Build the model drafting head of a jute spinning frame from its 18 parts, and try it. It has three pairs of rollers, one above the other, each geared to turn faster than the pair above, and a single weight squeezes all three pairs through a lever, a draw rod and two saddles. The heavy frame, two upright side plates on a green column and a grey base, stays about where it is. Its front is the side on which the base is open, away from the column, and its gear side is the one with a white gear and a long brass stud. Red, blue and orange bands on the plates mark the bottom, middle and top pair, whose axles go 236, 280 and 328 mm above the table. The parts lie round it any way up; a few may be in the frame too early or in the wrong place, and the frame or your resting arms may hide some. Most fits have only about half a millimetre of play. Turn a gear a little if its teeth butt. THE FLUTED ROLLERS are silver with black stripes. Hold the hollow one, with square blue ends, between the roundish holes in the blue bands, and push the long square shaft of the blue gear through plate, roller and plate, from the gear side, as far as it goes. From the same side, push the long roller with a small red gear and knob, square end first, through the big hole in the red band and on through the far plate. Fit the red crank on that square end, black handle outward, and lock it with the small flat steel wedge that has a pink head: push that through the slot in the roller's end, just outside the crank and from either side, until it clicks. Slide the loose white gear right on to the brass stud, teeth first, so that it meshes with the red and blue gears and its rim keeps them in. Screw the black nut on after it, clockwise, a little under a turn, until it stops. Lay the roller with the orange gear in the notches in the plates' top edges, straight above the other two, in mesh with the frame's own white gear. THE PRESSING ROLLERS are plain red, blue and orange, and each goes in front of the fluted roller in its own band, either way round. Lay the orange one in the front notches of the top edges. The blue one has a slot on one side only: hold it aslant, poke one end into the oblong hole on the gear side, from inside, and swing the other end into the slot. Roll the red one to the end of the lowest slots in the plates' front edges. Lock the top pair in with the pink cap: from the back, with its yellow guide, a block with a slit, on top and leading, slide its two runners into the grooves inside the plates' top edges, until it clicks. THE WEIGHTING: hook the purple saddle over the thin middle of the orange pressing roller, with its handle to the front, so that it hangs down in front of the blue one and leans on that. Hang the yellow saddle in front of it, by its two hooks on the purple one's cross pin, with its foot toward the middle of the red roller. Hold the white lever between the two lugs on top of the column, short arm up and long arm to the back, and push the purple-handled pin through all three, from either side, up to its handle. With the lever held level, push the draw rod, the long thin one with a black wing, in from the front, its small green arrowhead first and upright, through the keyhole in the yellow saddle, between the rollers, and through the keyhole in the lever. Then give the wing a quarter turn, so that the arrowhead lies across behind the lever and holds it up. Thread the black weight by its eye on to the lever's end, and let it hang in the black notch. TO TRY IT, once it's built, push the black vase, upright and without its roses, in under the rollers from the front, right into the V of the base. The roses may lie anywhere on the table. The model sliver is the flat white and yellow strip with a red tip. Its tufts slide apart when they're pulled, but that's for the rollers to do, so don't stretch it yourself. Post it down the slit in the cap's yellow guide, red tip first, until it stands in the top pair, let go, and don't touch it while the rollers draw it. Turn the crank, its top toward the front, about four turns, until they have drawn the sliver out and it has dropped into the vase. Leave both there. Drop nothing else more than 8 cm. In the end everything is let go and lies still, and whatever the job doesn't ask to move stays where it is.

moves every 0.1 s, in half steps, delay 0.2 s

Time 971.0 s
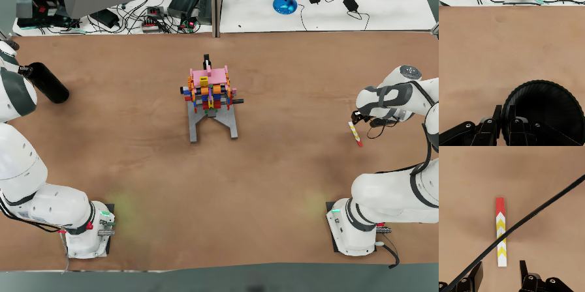C567 R654775392500600501403500478050e634628310 L292750447499587549600500502009e360638337

L504498502
L504498502
L504498502
L504498502
L504498502
hold
L504488502
L504480502
L507466502
L507450502
L510432502
L511416501
L513422497
L515436493
L515454490
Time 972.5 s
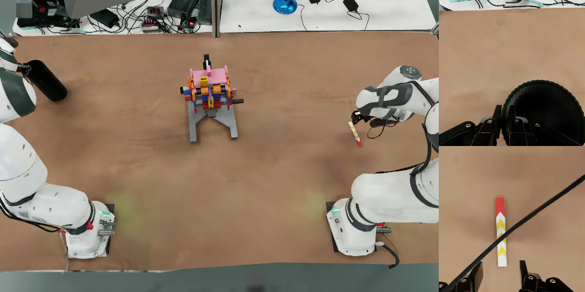C567 R654775392500600501403500478050e634628310 L291745449498587550600502501009e361638336

L514468486
L514472486498500494490
L514472486498500494490
L514472486498500494490
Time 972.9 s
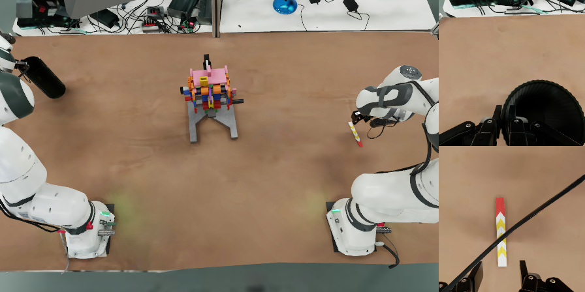C567 R654775392500600501403500478050e634628310 L291743450498586551600502501009e361637334

L514472486
L514472486
L514474488
L512478490
L509488492
L506498492
